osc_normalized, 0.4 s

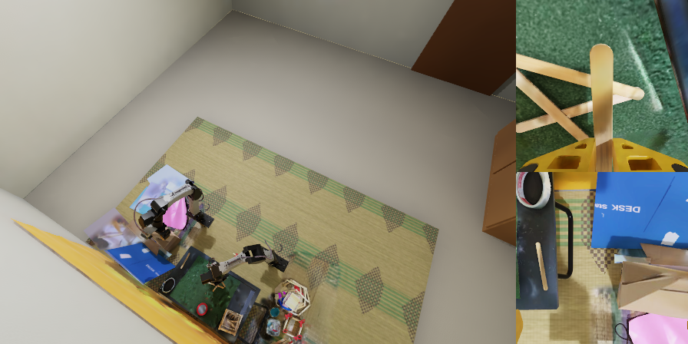R 272 -351 308, 48 1 -88, 0 -100 -1, 94. L 287 76 67, 8 -1 -100, -92 39 -8, 8. Camera 327 378 1814, -42 -24 -87, -49 87 0

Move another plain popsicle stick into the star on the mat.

[0.000, 0.000, 0.000, 0.000, 0.000, 0.000, -1.00, 0.019, -0.007, -0.140, 0.022, -0.019, -0.036, 1.00]
